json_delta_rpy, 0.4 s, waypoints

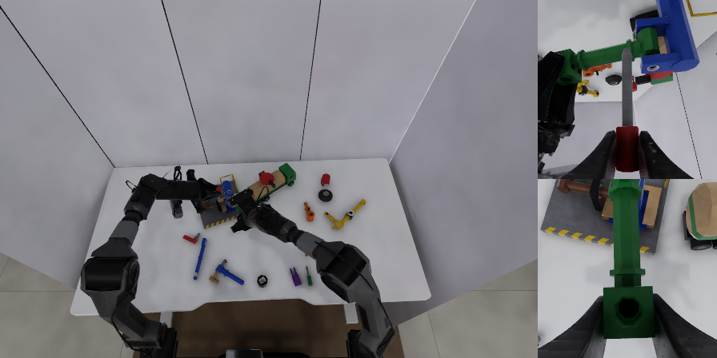R 363 61 140, 43 31 -85, 59 -81 0, 28. L 401 156 244, 35 -71 -61, 93 36 11, 15. Camera -105 -28 1071, 56 1 -83, 2 -100 -1

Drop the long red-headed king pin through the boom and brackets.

{"right": {"position": {"x": -0.3, "y": 0.2, "z": -0.1}, "grip": 0.00}, "left": {"position": {"x": 28.0, "y": -15.0, "z": 15.4}, "rotation": {"roll": -6.2, "pitch": 1.6, "yaw": 4.3}, "grip": 0.00}}
